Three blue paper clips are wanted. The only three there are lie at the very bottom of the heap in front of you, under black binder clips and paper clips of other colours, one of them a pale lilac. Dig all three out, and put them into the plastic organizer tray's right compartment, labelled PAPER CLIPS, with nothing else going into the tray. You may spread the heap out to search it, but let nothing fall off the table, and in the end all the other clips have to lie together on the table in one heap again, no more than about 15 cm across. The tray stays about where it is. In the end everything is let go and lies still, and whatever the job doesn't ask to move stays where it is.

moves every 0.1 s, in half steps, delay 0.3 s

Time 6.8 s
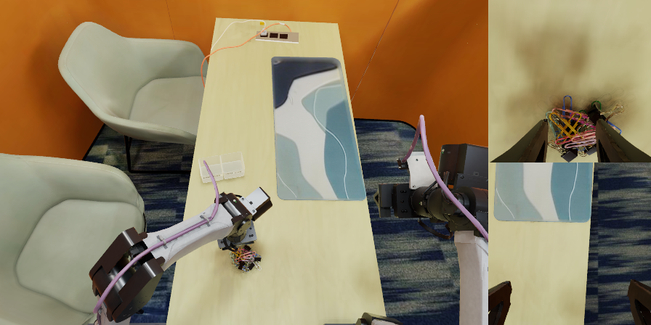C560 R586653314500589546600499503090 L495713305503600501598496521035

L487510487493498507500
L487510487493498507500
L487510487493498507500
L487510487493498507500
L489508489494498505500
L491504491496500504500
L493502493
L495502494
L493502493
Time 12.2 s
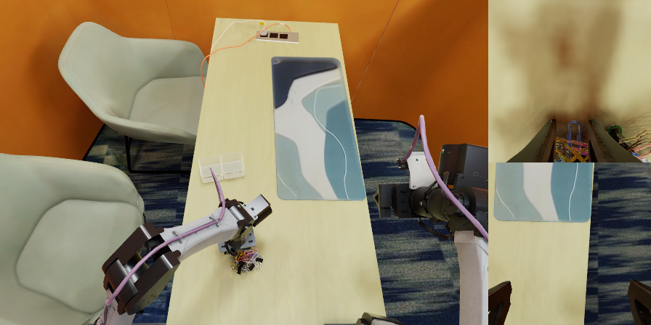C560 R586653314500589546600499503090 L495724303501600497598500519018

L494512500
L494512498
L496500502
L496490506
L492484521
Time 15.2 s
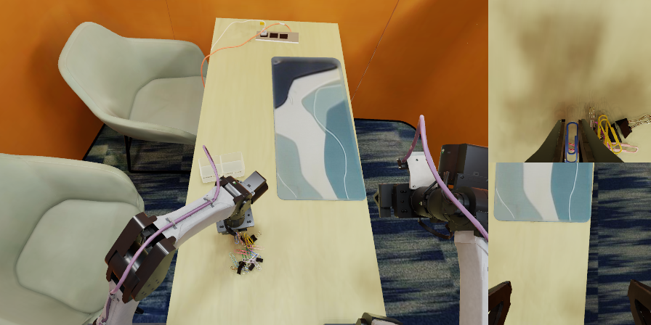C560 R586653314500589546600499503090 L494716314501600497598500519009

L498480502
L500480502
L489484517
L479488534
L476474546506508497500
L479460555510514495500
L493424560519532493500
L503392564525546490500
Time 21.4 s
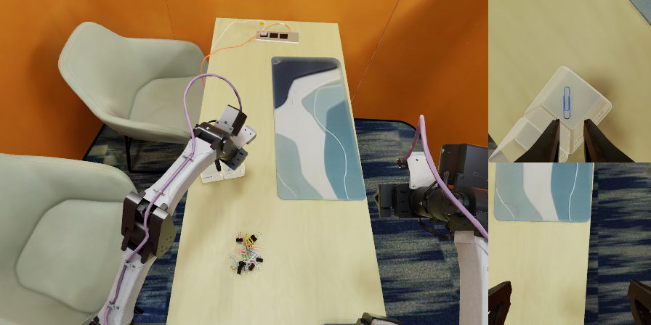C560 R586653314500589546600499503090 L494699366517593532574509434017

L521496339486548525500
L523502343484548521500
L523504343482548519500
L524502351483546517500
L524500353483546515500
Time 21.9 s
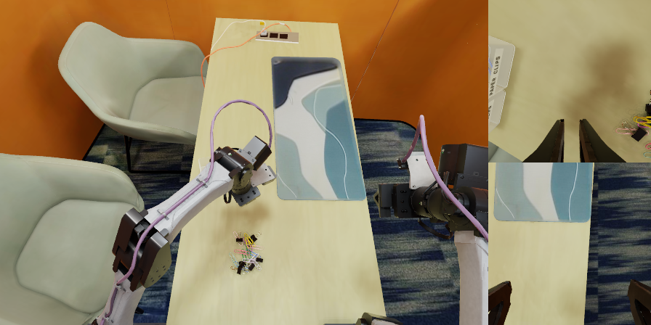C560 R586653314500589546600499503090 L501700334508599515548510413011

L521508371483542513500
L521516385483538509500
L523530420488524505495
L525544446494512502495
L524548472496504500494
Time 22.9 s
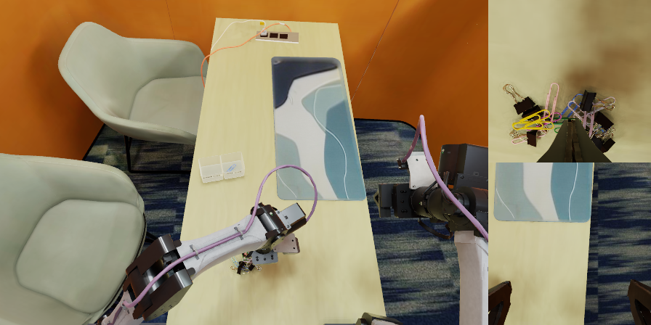C560 R586653314500589546600499503090 L513715298497600500510501400000

L501500490
L499500490
L501500488
L501500488
L501500490
L499500490
L499500490
L501500488
L501500490
L499500490
L499500490
L503510488
L505520486496500500500
L501530482
L496540480494498502500
L495538482494498503500
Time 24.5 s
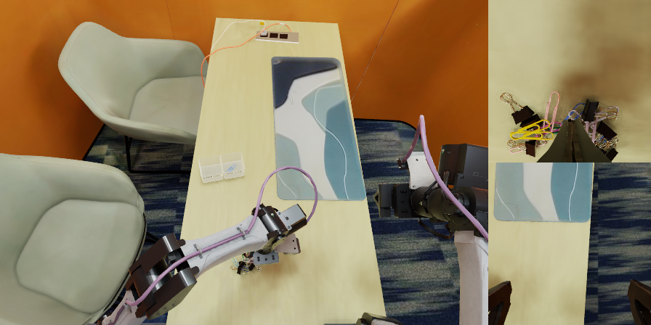C560 R586653314500589546600499503090 L513716298498600501510501401000

L501532486
L499528486
L493528483494500503500
L507516487494500503500
L525500490
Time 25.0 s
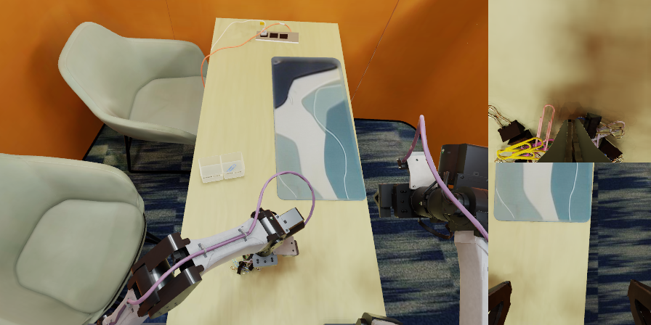C560 R586653314500589546600499503090 L513722297498600500511500401000

L537498491
L541498491
L537500487
L527498486496498506500
L515466491498498502500
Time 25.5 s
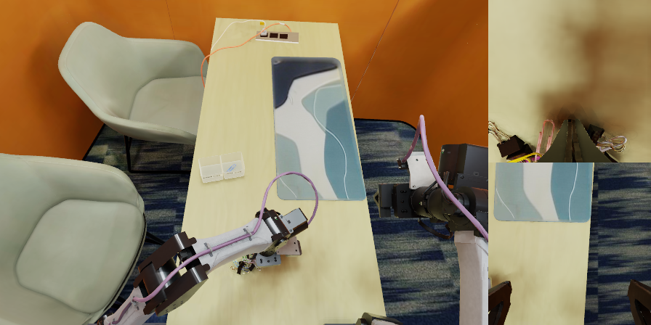C560 R586653314500589546600499503090 L517723298498600500510500401000

L504434494500500498500
L490430495500514498514
L488428497500528498510
L486438497500540498519
L482452497500546500511
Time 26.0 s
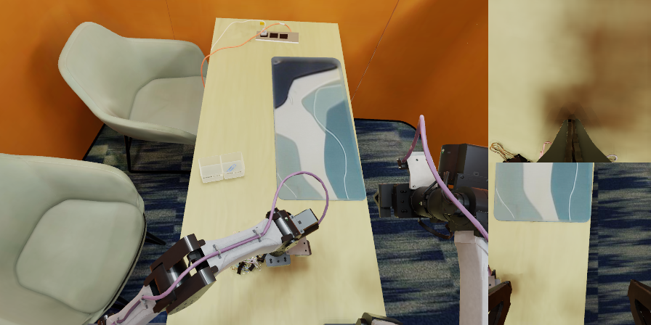C560 R586653314500589546600499503090 L522722298499600500510500400001

L482460497500542500513
L482462495500538502507
L484468495500526502500
L488474495500516502500
L490474495500508500500
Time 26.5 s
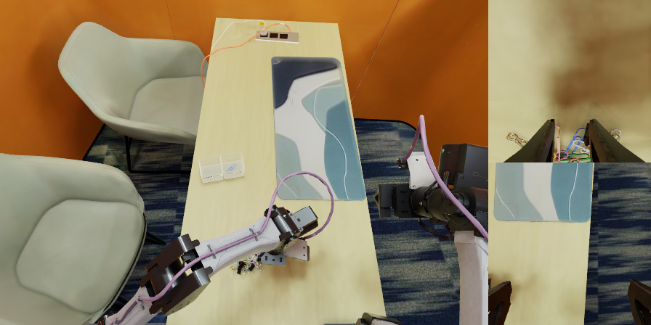C560 R586653314500589546600499503090 L520718298498600500488500401026

L490474495
L490474495
L492474497
L492474497
L492474497
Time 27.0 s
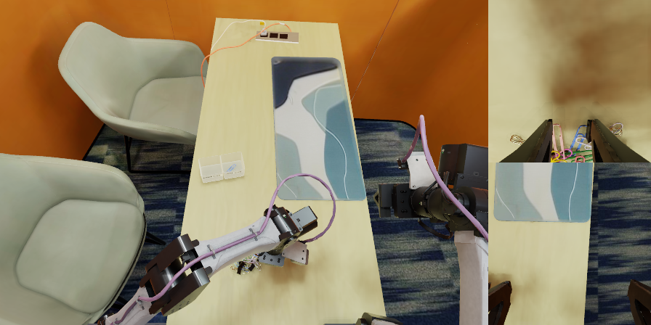C560 R586653314500589546600499503090 L520718297497600500480499402028

L492474497
L492474497
L492474497
L492474497
L494478498
L494488498
L496498498
L498504498
L498504498
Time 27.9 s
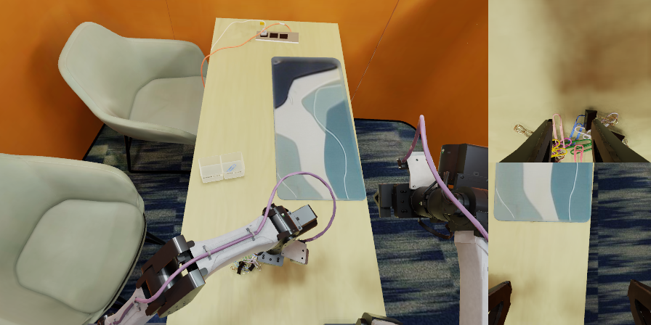C560 R586653314500589546600499503090 L519715297498600500479500402028

L498504500
L498504500
L498504500
L500504500
L500504498
L500504498
L500504500
L507508493502500498500
L511514485502498496500
L510520479
L510520479504498496500
L512526481506500497500
L509532485506500497500
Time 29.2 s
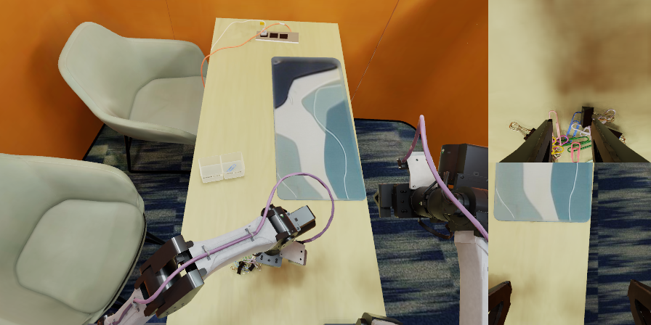C560 R586653314500589546600499503090 L518716296497600499480499402028

L507548491504498498500
L504560494502498502500
L508554499
L510554499
L496536506502498500500
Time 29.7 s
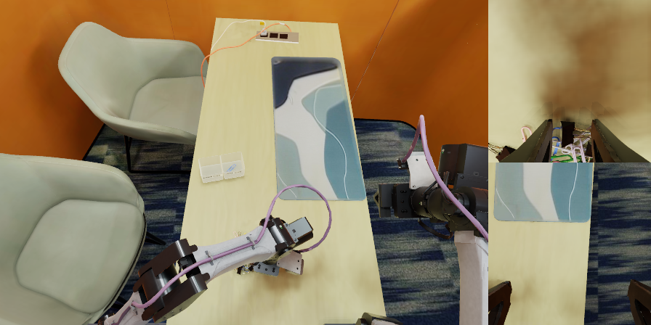C560 R586653314500589546600499503090 L516722292496600499479498402028

L483516513502500498500
L485514511
L485514509
L496510502500500502500
L498504494498500504500
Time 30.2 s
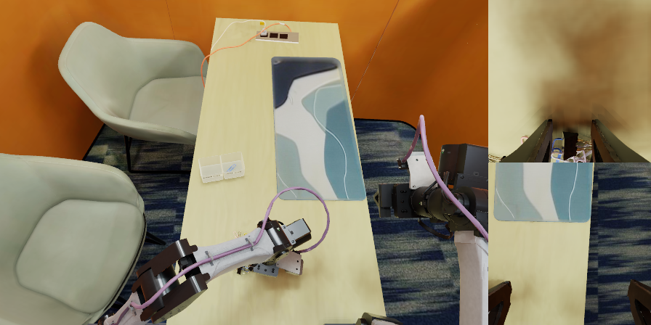C560 R586653314500589546600499503090 L516724293499600501479500402028

L498504494
L498504496
L502504498
L502504498
L504504500
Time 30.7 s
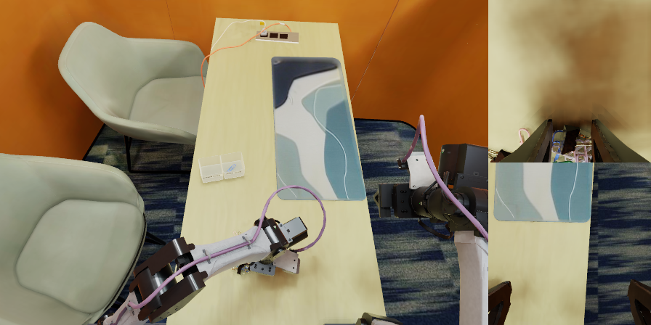C560 R586653314500589546600499503090 L515724293498600500479499402028

L504504500
L506504500
L506504500
L506504500
L506504500
L506504500
L506504500
L504506500
L502508500
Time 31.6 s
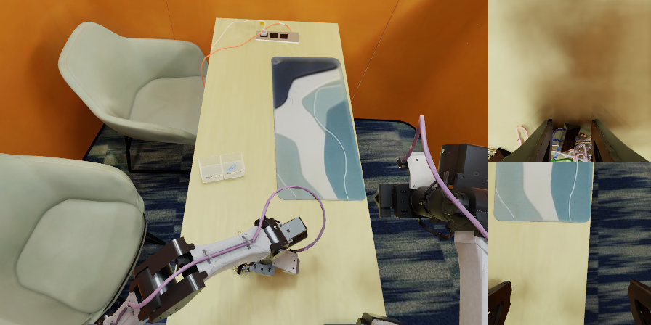C560 R586653314500589546600499503090 L514723293497600500479499402028

L500510498
L500510498
L502488498
L504466498
L502458498500490500500
L496458498500480500500
L486468497498456502500
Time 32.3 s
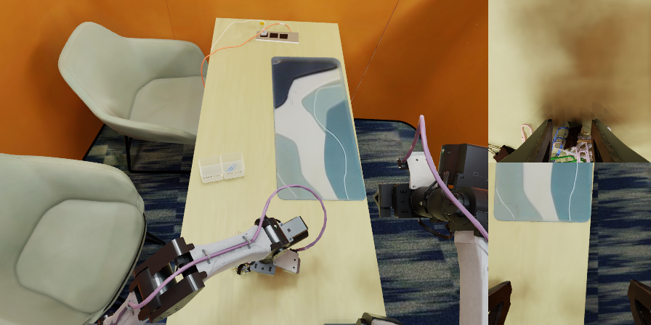C560 R586653314500589546600499503090 L515722293497600500479499402028

L486466497500434500500
L488466501502416498500
L486468503502404496500
L486476503502396496500
L484488505500390498500
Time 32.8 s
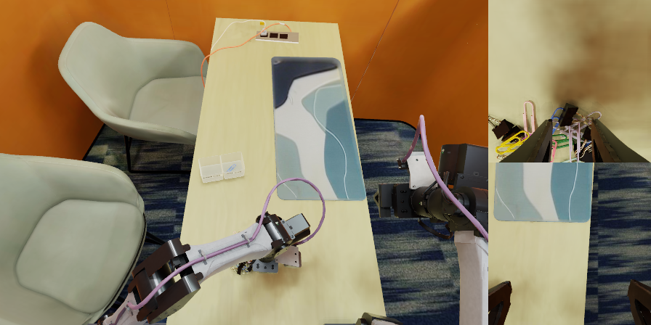C560 R586653314500589546600499503090 L514718293495600499499499400028

L486500503500392500506
L490508503500396500506
L494512503500410500505
L498516504500420500500
L502520504500434500500
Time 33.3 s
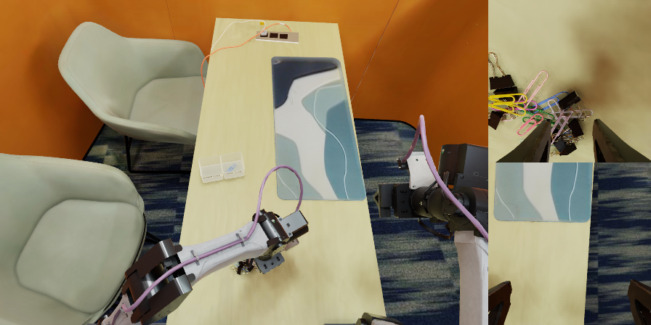C560 R586653314500589546600499503090 L513714293498600499555500417032

L502526506498446500500
L500522504498464500500
L498518502498480500500
L498518502498488500500
L496518502498492502500
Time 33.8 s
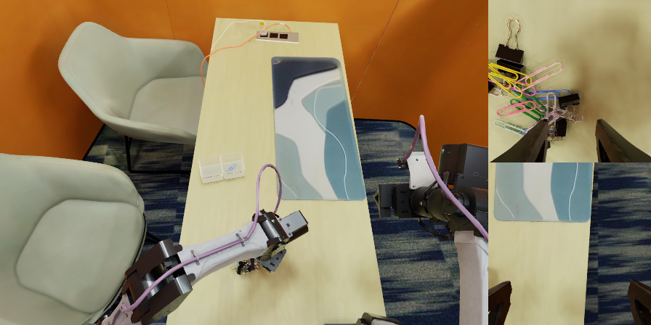C560 R586653314500589546600499503090 L513714293499600498584500446035

L496518502
L496518500
L496518500
L496518500
L496518500
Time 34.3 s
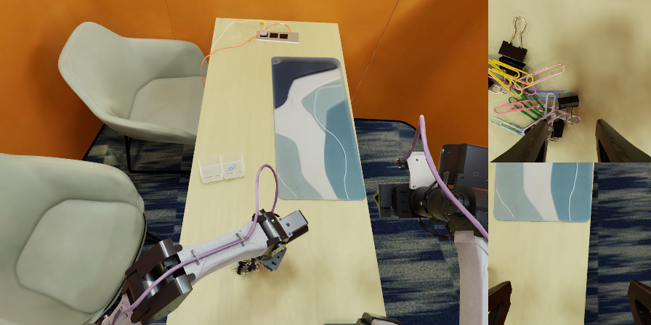C560 R586653314500589546600499503090 L513714293499600499587500451035

L496518500
L496518500
L496518500
L494514500
L496508500
hold
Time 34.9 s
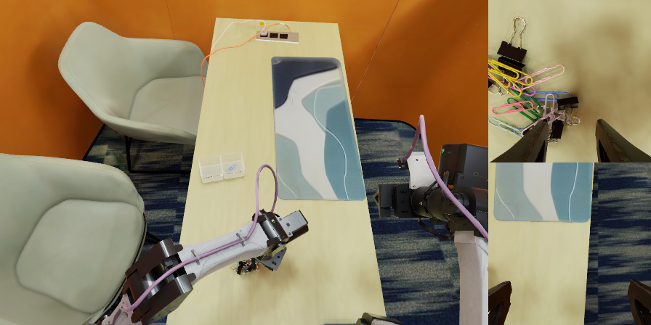C560 R586653314500589546600499503090 L513715294500600498588500452035

hold
hold
L502512500500490498500
L502524498498480498500
L500532498498474498500
L498534498498474500500
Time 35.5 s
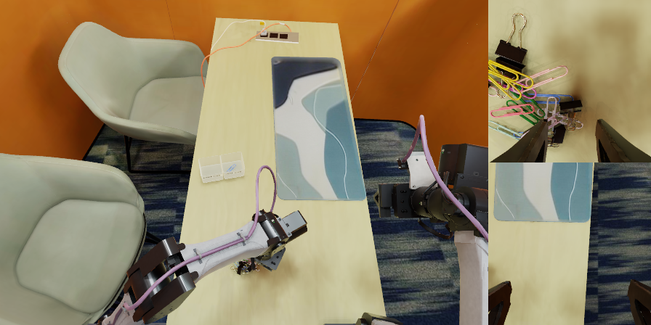C560 R586653314500589546600499503090 L513717294499600498588500452035

L502524500500480498500
L504516502500488498500
L504512502500494498500
L502512500
L500512498
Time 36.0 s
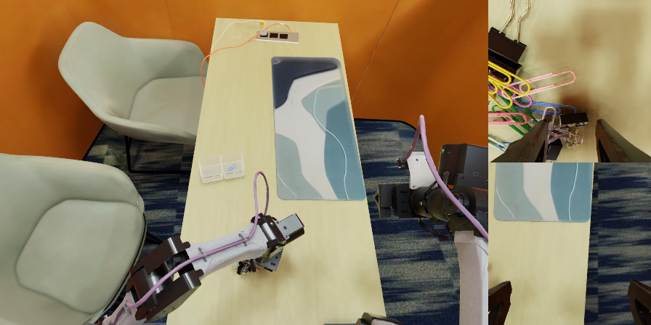C560 R586653314500589546600499503090 L512722293499600496593500464035

L498510498
L500506500
L502502502502500502500
hold
hold
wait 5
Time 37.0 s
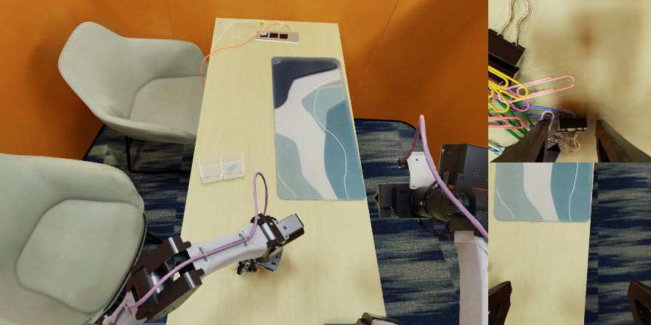C560 R586653314500589546600499503090 L512723293500600496594499466035

hold
hold
hold
hold
hold
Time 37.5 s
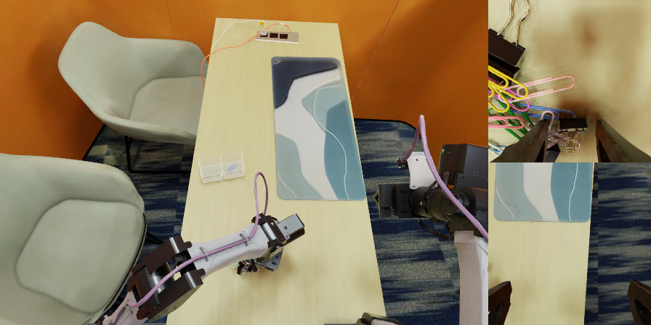C560 R586653314500589546600499503090 L512723293499600496594500466035

hold
L502488502504500496500
L504474502506502495500
L502474502506502495471
L500476502504500494471
L504476498503500492486
L504476494501500492488
L504476494499500492488
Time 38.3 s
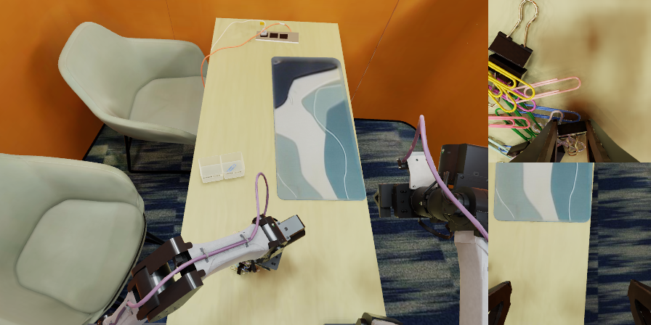C560 R586653314500589546600499503090 L512723294497600499594503466020

L504476496499500492488
L508450503501502492490
L511424511501504492490
L513436515498518494490
L505456514494530500490
L491480513492552505490
L487494513491570509490
L494492520493586507490
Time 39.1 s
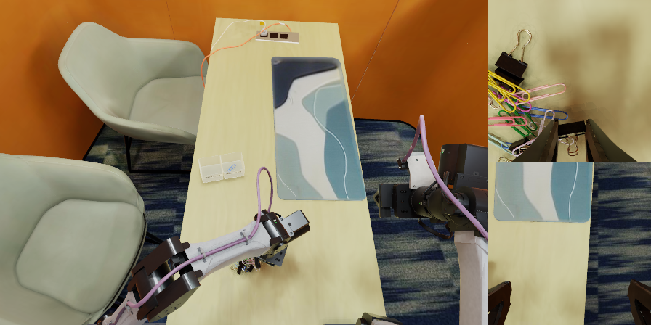C560 R586653314500589546600499503090 L516718297501600502593500462019

L502484524494594503490
L506482525496590500490
L502484520496584500490
L501492516496568500490
L507496519498556498490
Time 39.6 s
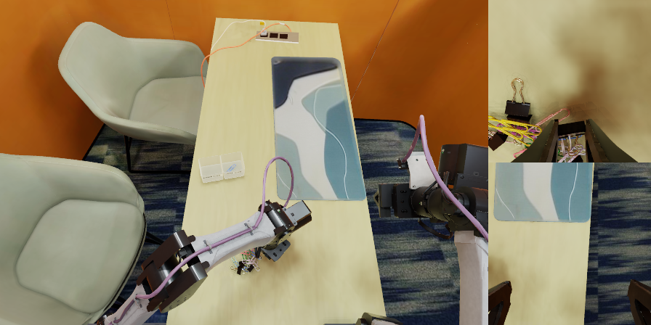C560 R586653314500589546600499503090 L517719302498600500569502427019

L505506514498536498490
L503514512496522498490
L503506508496512496514
L503494506498506496513
L502490504498502496511
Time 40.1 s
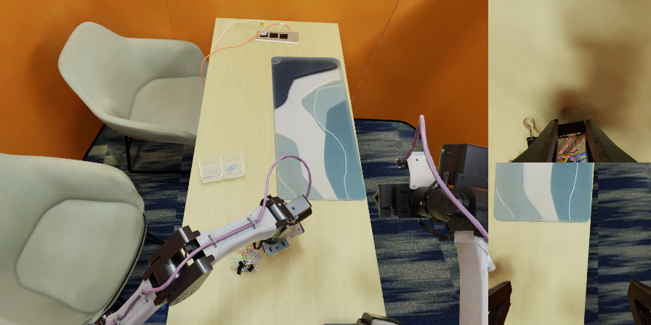C560 R586653314500589546600499503090 L518722306497600501539502408019

L500486502
L500486502
L500486502
L496468496496498498500
L495450492494496498500
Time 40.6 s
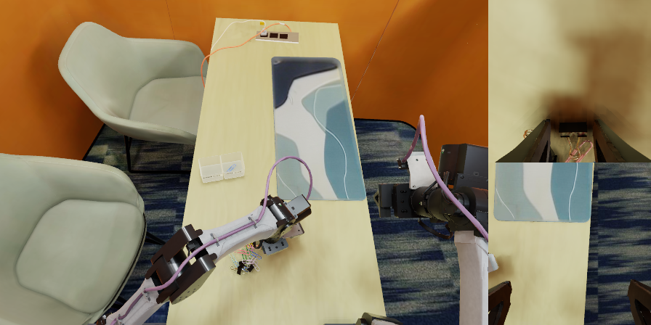C560 R586653314500589546600499503090 L518723307497600501536502407031

L491432485494504500500
L490418479496512498500
L485420469496536498500
L481418460496558496500
L480420452496578496500
L475428444496590498500
L477442442496594498500
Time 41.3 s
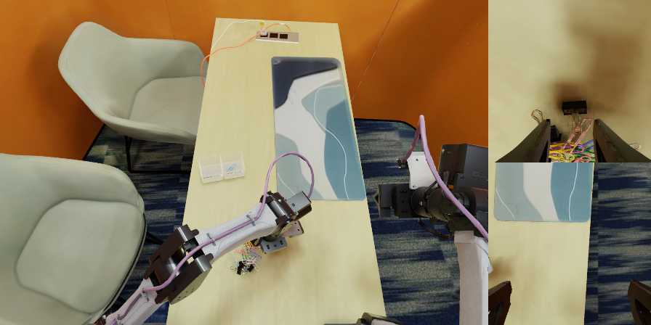C560 R586653314500589546600499503090 L517718306495600500529501404031

L478452444496592498500
L484460455496582496500
L491466465496572496500
L496472470498556494500
L500478470498544494500
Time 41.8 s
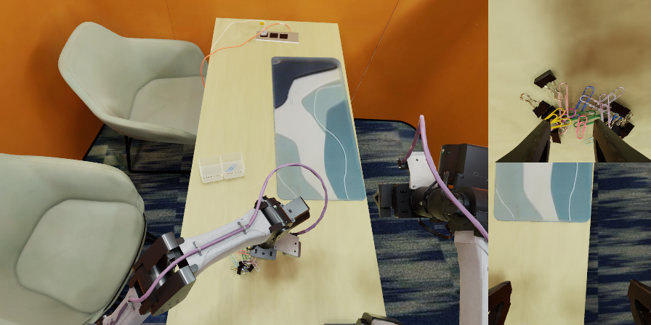C560 R586653314500589546600499503090 L513711300494600500479499402031

L511496469499528492500
L522512472499518492500
L526520478499510492500
L526526482498506494500
L515524485
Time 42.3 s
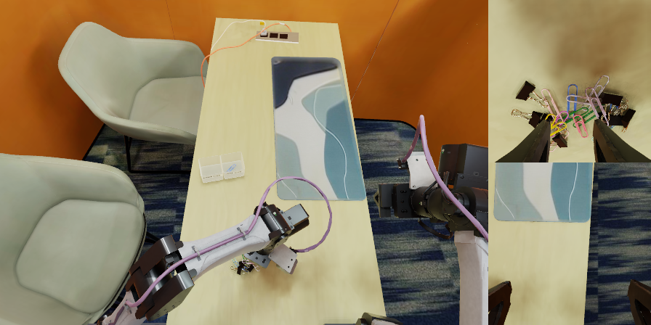C560 R586653314500589546600499503090 L512713296493600501452497412031

L505518484
L499508484
L497500484
L497500482
L495500482
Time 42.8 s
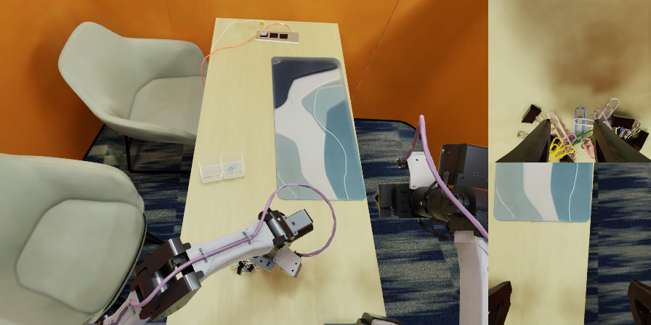C560 R586653314500589546600499503090 L516716296496600503450500414031

L495500482
L495500482
L495500482
L495500482
L497498484
L499496488
L499494490
L499494490
